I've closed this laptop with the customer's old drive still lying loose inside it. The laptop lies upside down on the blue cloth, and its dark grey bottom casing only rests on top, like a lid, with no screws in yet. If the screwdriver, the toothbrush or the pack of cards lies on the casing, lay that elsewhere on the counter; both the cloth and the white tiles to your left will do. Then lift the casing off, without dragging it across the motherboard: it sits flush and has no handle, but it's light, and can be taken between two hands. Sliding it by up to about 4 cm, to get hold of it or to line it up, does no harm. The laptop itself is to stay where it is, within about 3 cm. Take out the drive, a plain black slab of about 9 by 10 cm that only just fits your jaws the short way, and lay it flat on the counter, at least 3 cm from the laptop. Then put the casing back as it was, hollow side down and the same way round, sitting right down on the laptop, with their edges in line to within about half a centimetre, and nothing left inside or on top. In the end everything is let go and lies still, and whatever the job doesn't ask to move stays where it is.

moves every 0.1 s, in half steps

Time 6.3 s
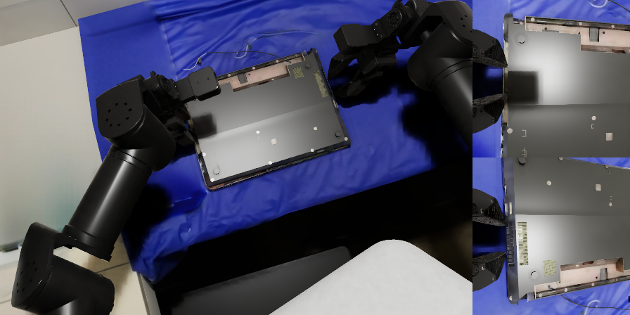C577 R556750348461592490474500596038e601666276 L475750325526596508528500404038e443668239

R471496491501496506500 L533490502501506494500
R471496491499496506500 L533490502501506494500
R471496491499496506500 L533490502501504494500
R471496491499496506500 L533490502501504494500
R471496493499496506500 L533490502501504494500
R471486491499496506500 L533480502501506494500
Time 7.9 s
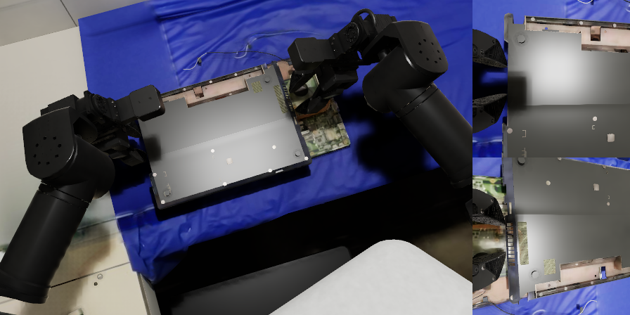C577 R529738333459591489475500597038e599675267 L448738310523597507528501404038e422664222

R378494427498494510500 L429496446499506498500
R378494427498494508500 L428496448
R377492429498494508500 L428496448500504498500
R377490429498494508500e452512494 L429498446500504500500
R380490427498494508500e451508496 L431498446
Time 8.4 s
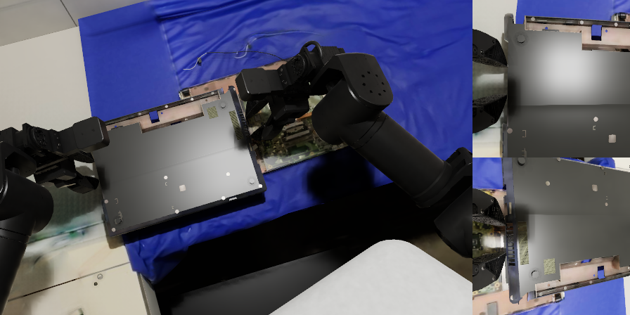C577 R506739320457589489476501597038e588679263 L424738297521598507527501404038e411659208

R378488427498492508500 L430498448499504498500
R375486428500492508500 L426500447
R376486426500494508500 L426500449500504498500
R378486425498494508500 L428500449
R384496426498494508500e439496495 L434510451499502498500
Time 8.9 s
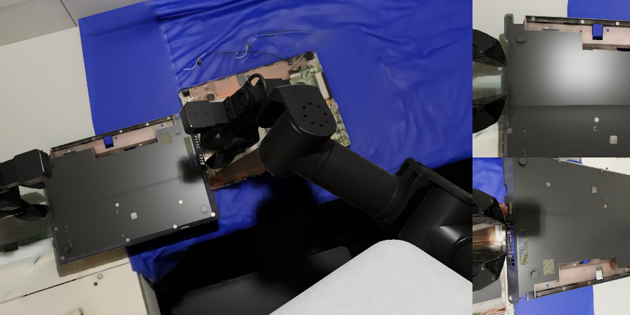C577 R481739306454588488475500597038e575681261 L400738284518598506527501404038e405653198

R389504430498494508500e443492498 L439520456
R424528449499492506500 L475544475
R451546463499492506500 L502562492
R473554475497496503500 L528566505501504494500
R475546475495496503500e491496504 L529560507501504496500
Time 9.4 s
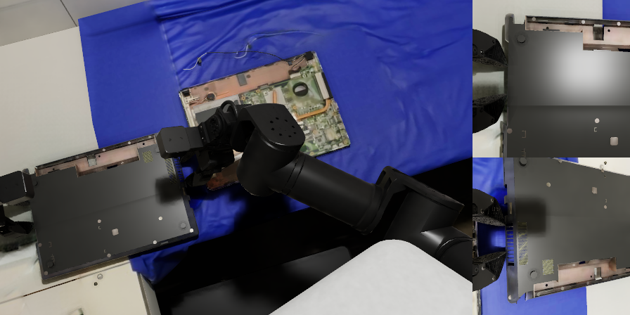C577 R472750300454588488474499597038e568681259 L391748278517598505527500404038e406654198

R474524479497496505500e497490514 L528540511501504494500
R477508484499494506500 L534526512502504492500
R475496484499494506500 L531510516503504495500
R478492482499494504500 L532504514503504495500
R478488482499496504500 L532502514503504495500
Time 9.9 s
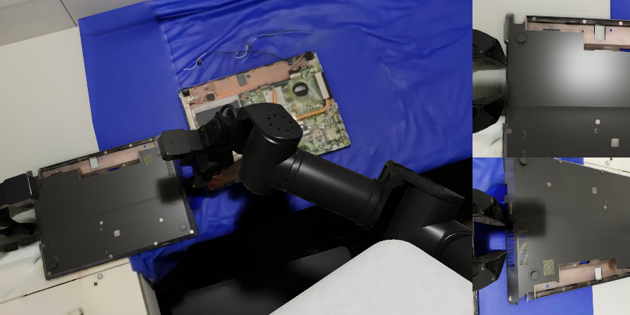C577 R472755300454588487474500597038e568680261 L390754278517598505528500404038e408657200

R476488482499496506500 L532502512503504495500
R476488482499496506500 L533502510501504494500
R476488482499494506500 L531502510501504494500
R476488482499494506500 L531502510501504494500
R476488482499496506500 L530502511501504494500
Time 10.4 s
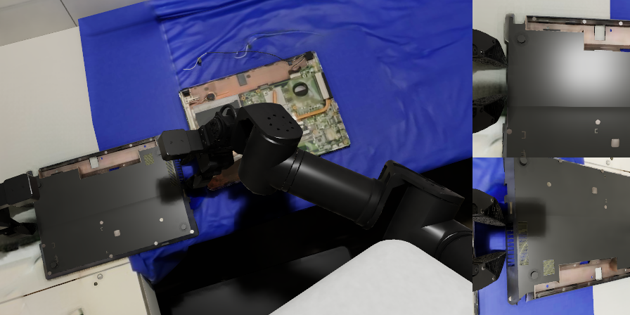C577 R472755300454588488474500597038e568680261 L390754278517598505528500404038e408657200

R476488482499496506500 L530502511501504494500
R490494491499498504500 L513500505500504500500
R503500503500502502500 L496500499499506506500
R510498502 L492500498
R514498503 L488498497
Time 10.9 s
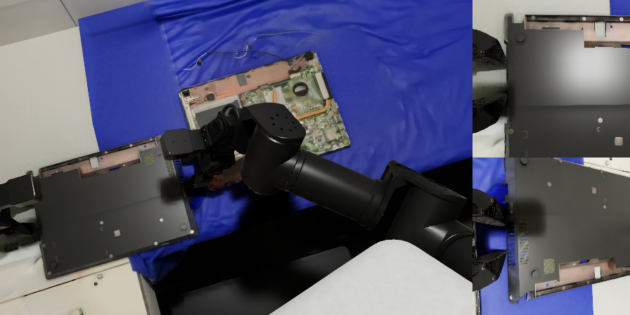C577 R473755300453588488475500597038e570680261 L390754278515599504525500403038e408657200

R512486503e524490520 L490498498
R508472500e522486526 L496498499
R510432509
R515406508
R532412539504504501540
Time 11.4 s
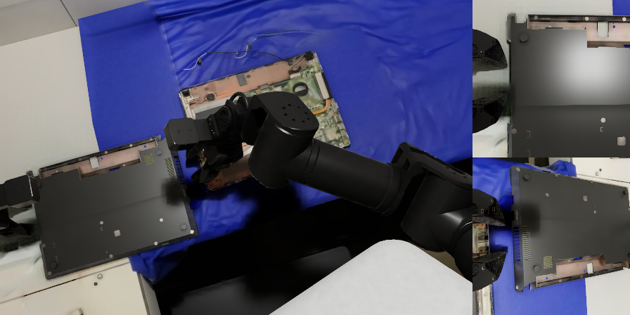C577 R477741301454588488476501597041e576677267 L389754277515599504525500403038e408657200

R551432568502510500540
R570460591500514498540
R572476600502516500529
R571488596500516500517
R569490589500514498509
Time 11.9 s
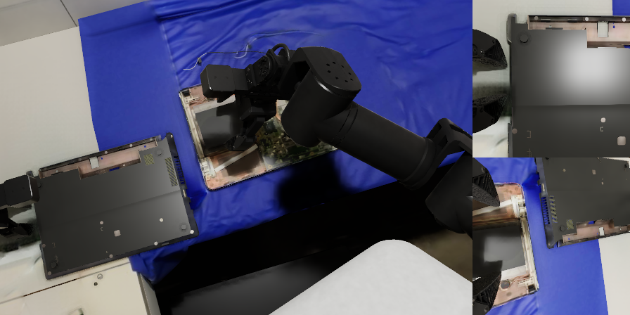C577 R493734323453588494487500599091e585672273 L389754277515599504525500403038e408657200

R548490565500510498500
R531492543500506500500
R513496515
R506498508
hold
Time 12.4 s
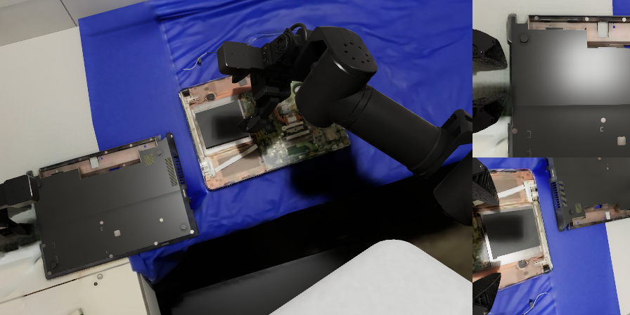C577 R499733330453588496491500600092e586670275 L389754277515599504525500403038e408657200

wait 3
R493510494501496496500
R486522490501490494500
R470546480501480486500
R463562476503474480500
R466552477502476482500
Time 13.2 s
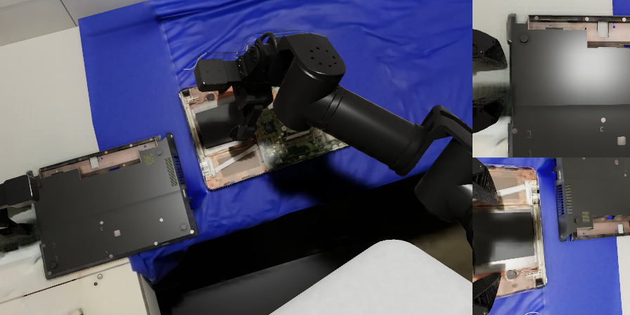C577 R493741327463592491477500597092e578668276 L389754277515599504525500403038e408657200

R481538487501484486500
R494518499502494492500
R497506497
hold
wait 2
R502512500
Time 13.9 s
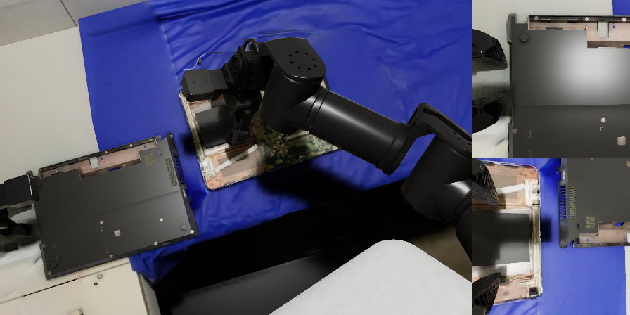C577 R491745326467594490472500596092e573667277 L389754277515599504525500403038e408657200

R502522500
R502538499
R501546496
R501538494
R501526496
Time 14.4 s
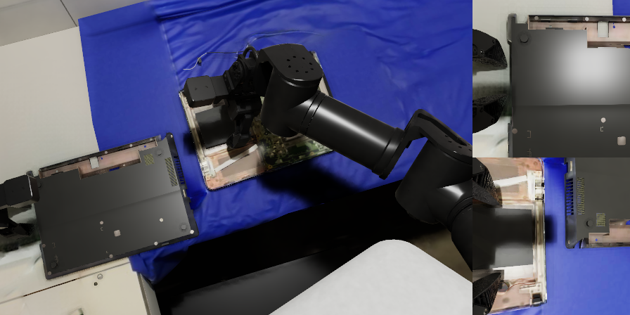C577 R491753326468594491472500596092e571668276 L389754277515599504525500403038e408657200

R499512498500500500460
R500504498500500500460e505494505
R500502498500500500460e506494508
R500502498500500500460
R500502498500500500460
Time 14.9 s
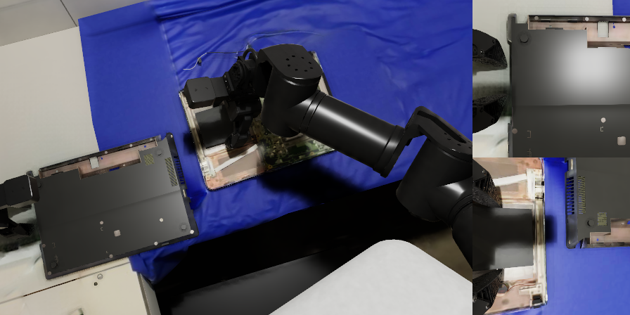C577 R491753326467594491472500596086e571667277 L389754277515599504525500403038e408657200

R500502498500500500460
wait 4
R500484498
R500466498
R519440505
R538422513
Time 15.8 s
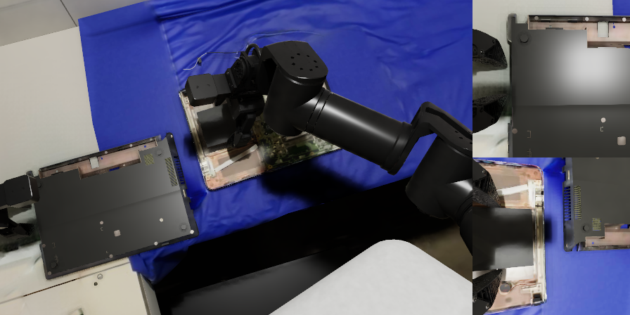C577 R494746325468594490472501596086e577666277 L389754277515599504525500403038e408657200

R583446524
R609476527
R634500526
R630500524
R630496525
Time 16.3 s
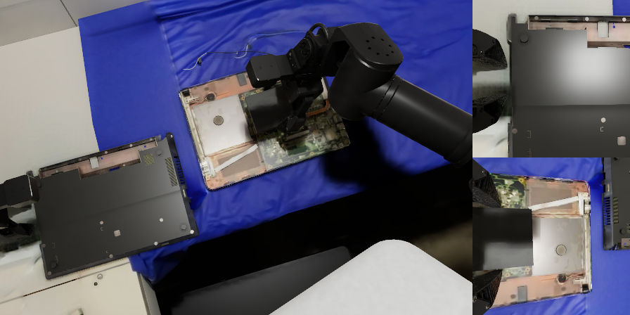C577 R522742331467594491472500596086e600664277 L389754277515599504525500403038e408657200

R632496524
R630498524
R630498525
R632498526e558488475
R635498527e551488475
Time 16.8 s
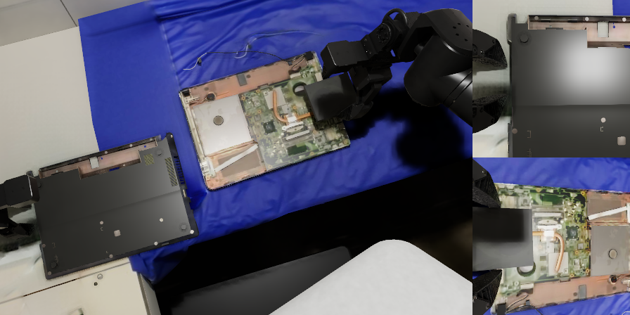C577 R554741337467594491471499596086e618660272 L389754277515599504525500403038e408657200

R634500526
R635500527
R620520523
R606542520
R559564512
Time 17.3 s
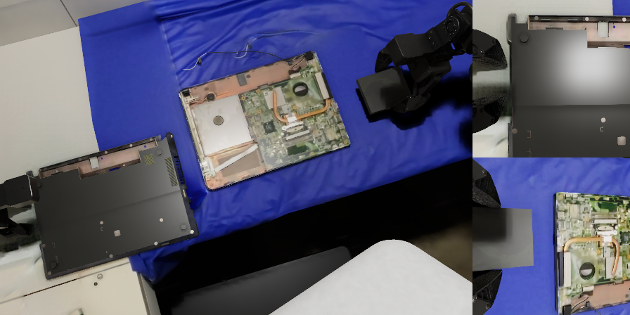C577 R583747342467594491472499596086e624657270 L389754277515599504525500403038e408657200

R521576507
R494558499
R500534500
R501510504500500500514
R497502503500500500508
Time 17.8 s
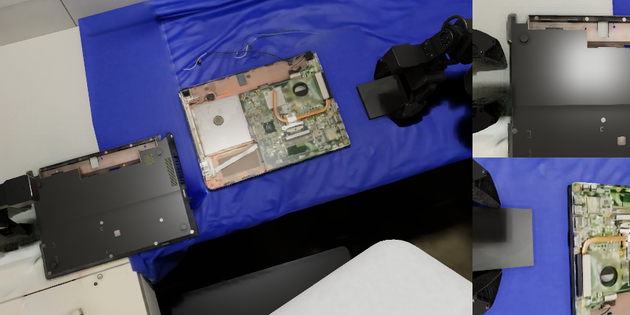C577 R584757342467594491472500596087e617660272 L389754277515599504525500403038e408657200

R498500501500500500507
hold
hold
hold
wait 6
R500484500
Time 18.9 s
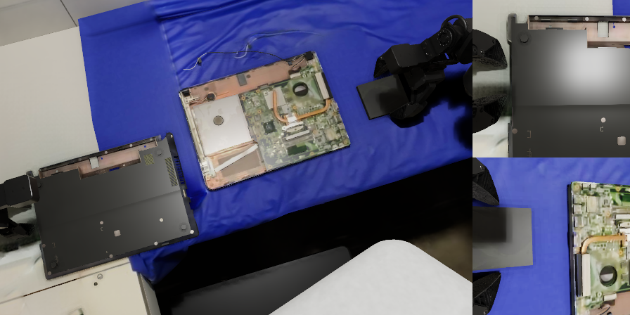C577 R584757343467594491472500596092e618659272 L389754277515599504525500403038e408657200

R500468500
R496430499
R491404494
R447420481501498504460
R408452463501498504460
